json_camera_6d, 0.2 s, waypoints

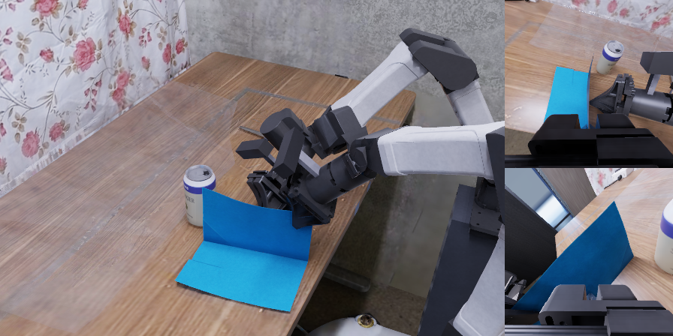R 33 129 1013, -54 78 -32, -49 2 87, 0. L 85 101 945, -63 43 64, 26 -66 70, 4. Camera 732, 0 -82 -57
{"right": {"position": [0.033, 0.129, 1.013], "rotation": [-0.685, -0.626, -0.373, -0.492, 0.021, 0.870], "gripper": 0.000}, "left": {"position": [0.085, 0.101, 0.945], "rotation": [-0.730, -0.608, -0.310, 0.255, -0.665, 0.702], "gripper": 0.004}}

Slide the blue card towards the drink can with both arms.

{"right": {"position": [0.040, 0.115, 1.033], "rotation": [-0.694, -0.622, -0.362, -0.466, 0.005, 0.885], "gripper": 0.000}, "left": {"position": [0.086, 0.102, 0.947], "rotation": [-0.735, -0.601, -0.312, 0.262, -0.677, 0.688], "gripper": 0.044}}
